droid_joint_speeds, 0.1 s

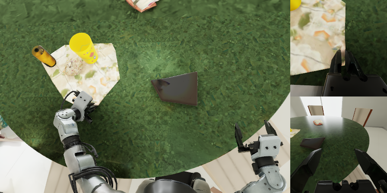R joints -27 -8 -32 -50 -24 72 67, 308 -204 160, 93 27 -26, 27 -96 -2, 82. L joints -43 61 2 56 -5 16 -66, 314 373 11, 56 -28 -78, -46 -89 -1, 9. Camera 145 24 866, 27 16 -95, 19 -97 -11

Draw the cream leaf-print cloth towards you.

[0.00, 0.00, 0.00, 0.00, 0.00, 0.00, 0.00, 0.00, 0.51, 0.04, 0.20, -0.88, -0.19, 0.47, 0.14, 1.00]
